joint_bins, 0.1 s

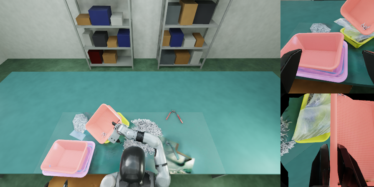R joints -129 -14 71 23 3 16 69, 301 163 271, 40 42 -81, 29 79 55, 9. L joints 76 22 97 4 -76 21 -81, -27 397 319, 95 16 -27, 15 -99 -6, 82. Camera -75 -26 1082, 66 3 -75, 4 -100 0

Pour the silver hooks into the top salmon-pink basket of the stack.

129 130 127 130 128 126 126 0 128 128 128 128 128 128 128 255
